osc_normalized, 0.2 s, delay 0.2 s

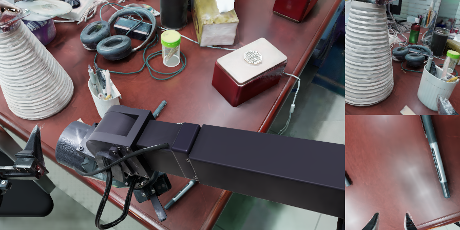R 207 41 86, 38 -11 -92, -85 -44 -30, 23. L 241 280 153, 100 -8 -3, -7 -99 11, 88. Camera -23 -6 597, 57 2 -82, 3 -100 0

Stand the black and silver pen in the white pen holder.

[-0.040, -0.020, -0.046, -0.087, -0.024, 0.046, 0.44, 0.000, 0.000, 0.000, 0.000, 0.000, 0.000, -1.00]
